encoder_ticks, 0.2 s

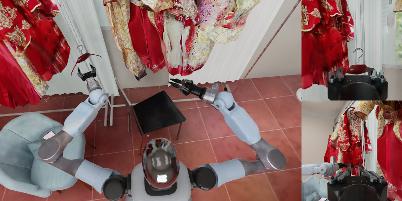R joints -135 -9 131 112 105 -16 -27, 471 -112 1132, 46 88 11, 88 -47 0, 22. L joints 121 31 -102 -96 -104 4 -60, 720 415 1058, 92 40 0, 40 -92 -2, 70. Camera -161 35 1872, 57 -3 -82, -8 -100 -2
514,1944,3534,3318,3243,1867,1740,22,3428,2401,885,951,865,2097,1370,70

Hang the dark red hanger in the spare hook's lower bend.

514,1944,3534,3318,3243,1867,1740,22,3423,2361,862,904,862,2116,1378,70
